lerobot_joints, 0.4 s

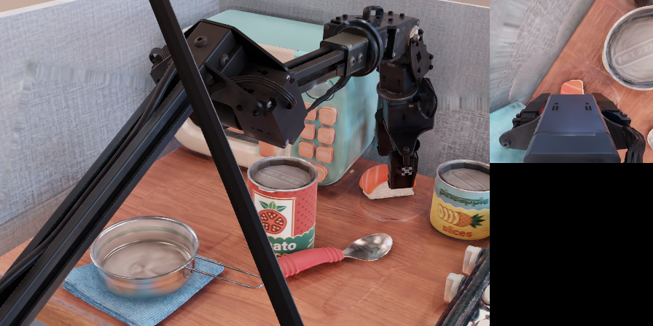R joints -3 60 -58 1 71 50, 530 -20 39, 26 1 -97, -78 -59 -21, 47. Camera -125 -269 411, 72 49 -48, 56 -83 0
{"j1.pos": -2.6, "j2.pos": 60.3, "j3.pos": -57.7, "j4.pos": 1.0, "j5.pos": 70.5, "j6.pos": 50.2, "grip.pos": 90}

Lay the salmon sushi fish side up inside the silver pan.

{"j1.pos": -2.5, "j2.pos": 61.5, "j3.pos": -57.2, "j4.pos": 1.2, "j5.pos": 68.4, "j6.pos": 49.9, "grip.pos": 92}
